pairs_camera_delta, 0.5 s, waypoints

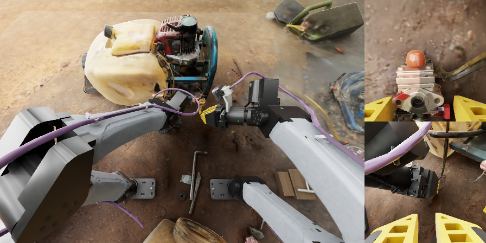R 81 -25 438, -83 -7 56, 51 -51 69, 12. L -70 15 574, -13 12 98, 85 -50 17, 52. Camera 557, 0 -39 -92

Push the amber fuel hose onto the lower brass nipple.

R: position x=+0 y=+0 z=+0 grip=-1 | L: position x=-9 y=+12 z=+0 rotation rx=-2.6 ry=-1.9 rz=+0.6 grip=-11
